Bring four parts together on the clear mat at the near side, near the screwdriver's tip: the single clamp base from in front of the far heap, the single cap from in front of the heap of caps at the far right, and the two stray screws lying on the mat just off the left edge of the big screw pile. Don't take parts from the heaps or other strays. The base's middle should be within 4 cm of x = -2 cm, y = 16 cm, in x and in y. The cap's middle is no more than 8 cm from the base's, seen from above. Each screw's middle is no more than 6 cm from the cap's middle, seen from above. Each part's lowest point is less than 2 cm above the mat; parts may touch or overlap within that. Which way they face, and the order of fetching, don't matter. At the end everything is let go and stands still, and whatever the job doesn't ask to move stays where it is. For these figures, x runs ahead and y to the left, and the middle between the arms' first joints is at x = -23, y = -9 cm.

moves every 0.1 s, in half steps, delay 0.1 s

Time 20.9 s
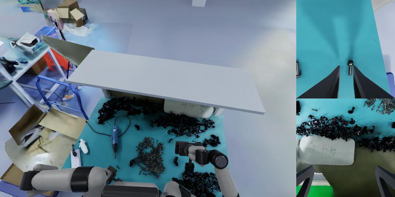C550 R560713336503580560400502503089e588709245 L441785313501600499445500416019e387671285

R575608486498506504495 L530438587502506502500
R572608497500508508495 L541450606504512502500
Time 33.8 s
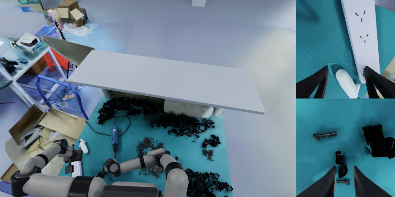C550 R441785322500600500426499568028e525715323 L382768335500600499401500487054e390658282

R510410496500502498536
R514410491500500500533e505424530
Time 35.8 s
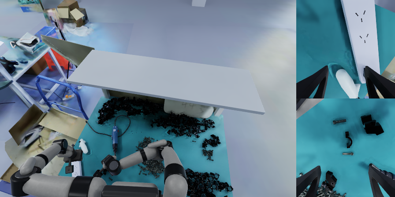C550 R444768321500600501427500568069e526701328 L382768335500600499401500487054e390658282

hold
hold
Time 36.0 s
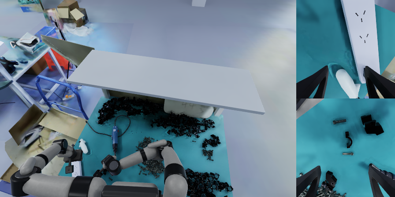C550 R444768321500600501427500568069e526701328 L382768335500600499401500487054e390658282

done
